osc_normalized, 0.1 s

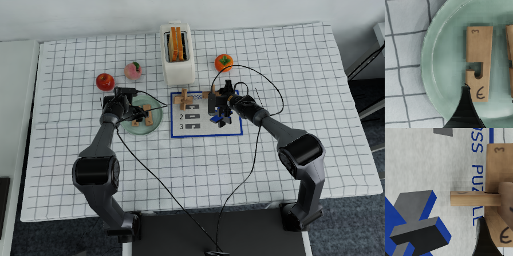R 480 -75 49, 59 24 -78, 80 -5 59, 28. L 403 283 54, 15 -2 -99, -9 -100 1, 45. Camera 42 58 974, 31 -1 -95, -6 -100 -1

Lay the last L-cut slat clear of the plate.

[-0.005, 0.028, 0.013, -0.119, -0.021, 0.002, 1.00, 0.000, 0.000, 0.000, 0.000, 0.000, 0.000, 0.08]
